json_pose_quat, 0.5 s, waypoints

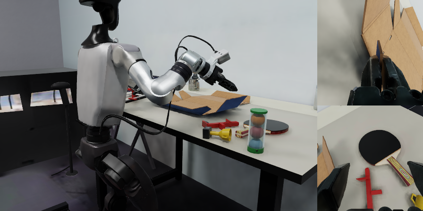R 296 -335 169, 79 -35 -51, -49 -85 -18, 76. L 358 188 53, 87 1 -50, 41 -58 70, 2. Camera -491 -902 317, 62 75 -23, 77 -64 0
{"right": {"position": [0.296, -0.335, 0.169], "rotation": [0.051, 0.828, -0.267, 0.491], "gripper": 0.076}, "left": {"position": [0.358, 0.188, 0.053], "rotation": [0.227, 0.768, 0.397, 0.448], "gripper": 0.002}}

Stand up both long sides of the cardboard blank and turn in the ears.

{"right": {"position": [0.332, -0.271, 0.154], "rotation": [-0.037, 0.837, -0.292, 0.461]}, "left": {"position": [0.356, 0.177, 0.063], "rotation": [0.158, 0.819, 0.280, 0.476], "gripper": 0.000}}
